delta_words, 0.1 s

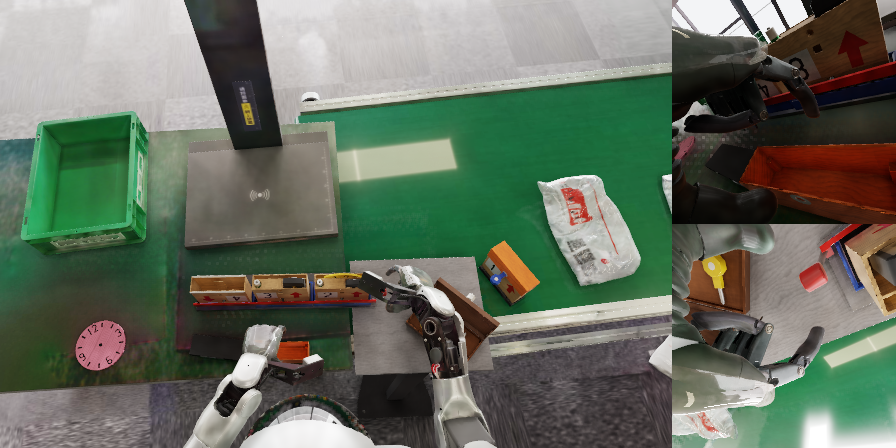R 128 1194 381, -41 90 -10, 0 11 99, 71, tips 23 100 125, 22 183 122, 2 108 56, -15 114 66, -36 110 60. L -153 1227 239, 0 100 0, -19 0 -98, 67, tips 22 -102 129, 23 -182 126, 2 -109 60, -15 -115 69, -37 -114 64. Camera 1300, -1 90 43, 100 1 0

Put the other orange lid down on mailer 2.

R right 0 open 2t500501500i500500500 L down 2 tipaway 0 open 5t500500500m500500500
